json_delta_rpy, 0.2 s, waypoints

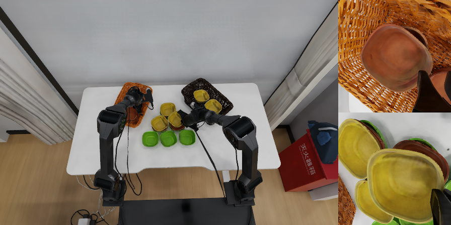R 349 -42 106, 26 29 -92, -62 -68 -39, 2. L 483 231 101, 36 13 -92, -89 -24 -38, 24. Camera -188 31 1152, 50 1 -87, 0 -100 -1

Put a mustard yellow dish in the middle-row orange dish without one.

{"right": {"position": {"x": -0.1, "y": -5.1, "z": -28.7}, "rotation": {"roll": 0.8, "pitch": -0.4, "yaw": -0.5}, "grip": 0.00}, "left": {"position": {"x": 9.0, "y": 1.6, "z": -22.1}, "rotation": {"roll": -1.5, "pitch": -1.0, "yaw": -0.5}, "grip": 0.25}}
